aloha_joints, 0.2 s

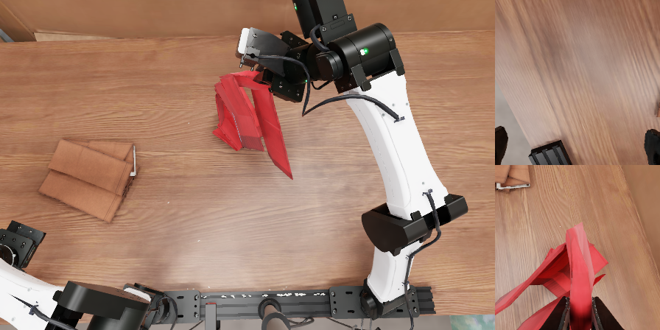R joints 24 116 141 -80 -23 -49, 406 5 340, 34 57 -75, 94 -24 25, 11. L joints 68 78 67 -69 0 -1, 97 489 169, 6 16 -99, 93 -36 0, 90. Camera 35 36 906, 33 0 -94, -2 -100 0
[1.183, 1.355, 1.164, -1.210, 0.005, -0.014, 1.00, 0.422, 2.033, 2.453, -1.400, -0.399, -0.861, 0.13]

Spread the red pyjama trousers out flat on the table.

[1.183, 1.355, 1.164, -1.210, 0.005, -0.014, 1.00, 0.419, 2.030, 2.449, -1.402, -0.394, -0.860, 0.00]
